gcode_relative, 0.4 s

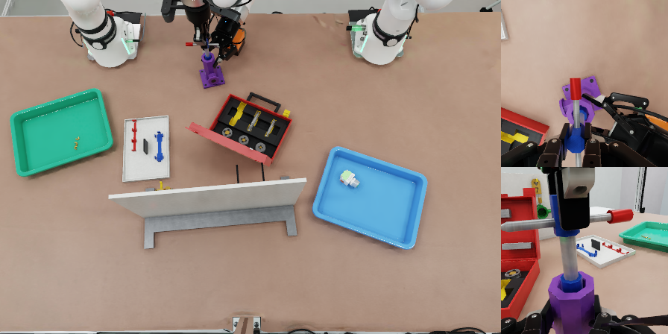R 111 -126 90, 83 -47 -29, -49 -87 0, 45. L 112 -129 192, 2 -1 -100, -100 8 -2, 21. Camera 850 35 1043, -33 -1 -94, 0 100 -1

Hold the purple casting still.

T1 G91 G1 X0.0 Y0.0 Z0.0 A0.0 B0.0 C0.0 S5.1
T2 G91 G1 X0.4 Y-0.1 Z0.4 A0.0 B0.0 C31.3 S0.0
